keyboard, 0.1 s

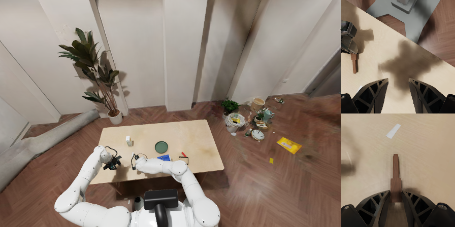R -279 1233 525, -29 87 39, 79 -1 61, 16. L -436 1132 465, 17 99 3, -78 15 -61, 30. Camera 1257, 0 73 68, 100 0 0

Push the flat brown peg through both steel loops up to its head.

R> d14 r5 s5 e1 x16 L> x1
